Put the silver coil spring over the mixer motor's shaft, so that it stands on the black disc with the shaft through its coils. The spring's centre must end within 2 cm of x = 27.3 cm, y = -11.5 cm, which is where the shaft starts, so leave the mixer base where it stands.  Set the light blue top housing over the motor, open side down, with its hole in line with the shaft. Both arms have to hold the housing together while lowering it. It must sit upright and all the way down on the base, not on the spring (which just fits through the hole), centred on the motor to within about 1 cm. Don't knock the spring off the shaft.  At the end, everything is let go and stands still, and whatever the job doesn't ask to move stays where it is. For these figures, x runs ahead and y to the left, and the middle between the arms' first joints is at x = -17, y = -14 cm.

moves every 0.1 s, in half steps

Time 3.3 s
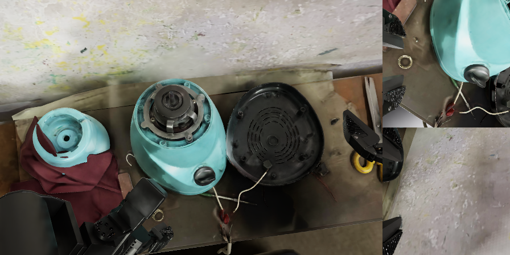C570 R581654323454526585587498548082e600636183 L482693271530590530573498431043e406625205

L511538508
L511532508
L511522506
L507518506e499496514
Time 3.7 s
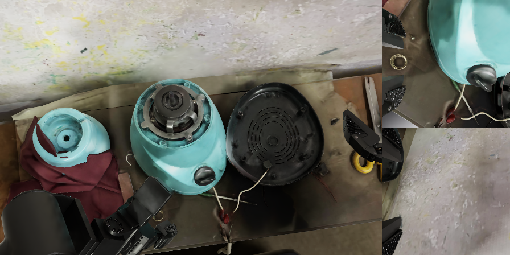C570 R581654323454526585587498548082e600636183 L483698272530591530573499431043e407627207

L505510503500502500474e496492511
L498504502500502502474
L500500500500500500480
L500500500500500500491
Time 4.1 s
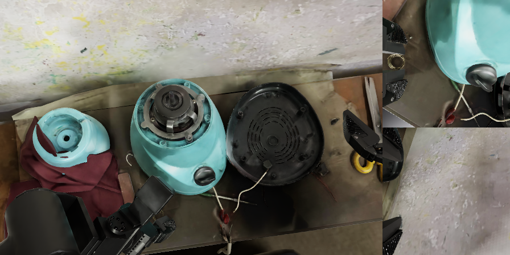C570 R581654323454526585587498548082e600636183 L484699273530591530572499431024e406626208

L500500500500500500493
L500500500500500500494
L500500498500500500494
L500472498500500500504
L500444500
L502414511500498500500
